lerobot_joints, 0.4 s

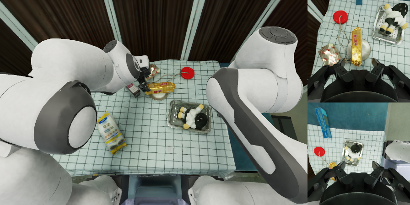R joints 0 -40 1 -154 1 112 44, 326 -247 312, -2 0 -100, -100 -2 2, 85. L joints -10 19 -7 -126 -41 149 57, 545 37 117, 5 -41 -91, -99 -11 0, 85. Camera 80 0 865, 42 0 -91, 0 -100 -1
{"right_j1.pos": -0.1, "right_j2.pos": -40.5, "right_j3.pos": 0.6, "right_j4.pos": -153.8, "right_j5.pos": 0.6, "right_j6.pos": 112.3, "right_j7.pos": 44.0, "right_grip.pos": 100, "left_j1.pos": -9.9, "left_j2.pos": 19.4, "left_j3.pos": -7.2, "left_j4.pos": -126.0, "left_j5.pos": -41.2, "left_j6.pos": 148.5, "left_j7.pos": 57.1, "left_grip.pos": 100}

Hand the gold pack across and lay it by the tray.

{"right_j1.pos": -0.1, "right_j2.pos": -40.5, "right_j3.pos": 0.6, "right_j4.pos": -153.8, "right_j5.pos": 0.6, "right_j6.pos": 112.3, "right_j7.pos": 44.0, "right_grip.pos": 100, "left_j1.pos": -9.9, "left_j2.pos": 20.0, "left_j3.pos": -7.3, "left_j4.pos": -125.5, "left_j5.pos": -41.5, "left_j6.pos": 148.7, "left_j7.pos": 57.3, "left_grip.pos": 100}
